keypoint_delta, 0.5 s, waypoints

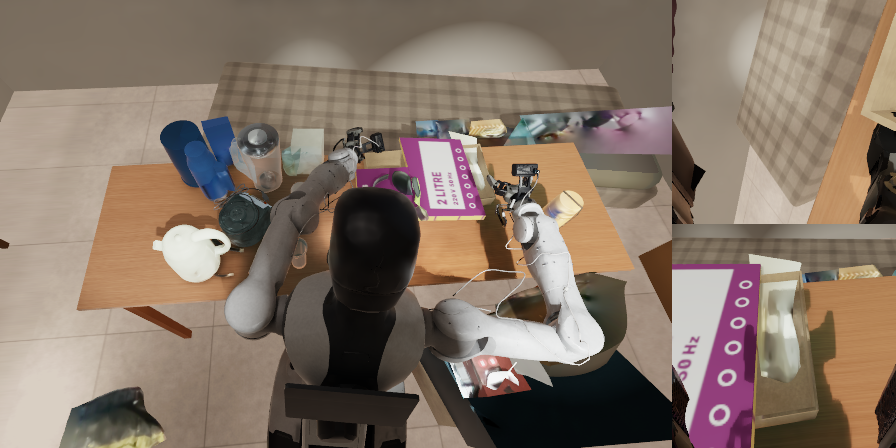R 594 991 703, -4 24 97, 100 0 4, 119. L 119 1122 943, 33 47 82, 29 77 -56, 106. Camera 1203, 2 89 46, 100 -2 0

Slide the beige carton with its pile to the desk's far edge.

R500500500497500500506500499 L492486496503502498497496503
